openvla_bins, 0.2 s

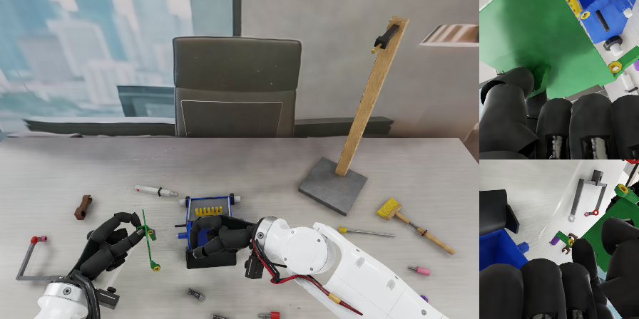R -94 183 609, -89 41 -21, 33 26 -91, 15, tips -13 -135 189, -5 -155 188, -19 -117 104, -8 -115 99, 5 -116 88. L -207 138 607, 87 -47 15, -36 -39 85, 3, tips -8 151 192, -7 157 185, -13 122 113, 1 121 103, 13 122 90. Camera 695, 0 -69 -73

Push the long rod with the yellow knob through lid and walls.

144 123 132 135 141 116 48 128 128 128 128 128 128 128 128 128 128 128 128 128 128 128 132 127 126 137 128 144 0 128 128 128 128 128 128 128 128 128 128 128 128 128 128 128
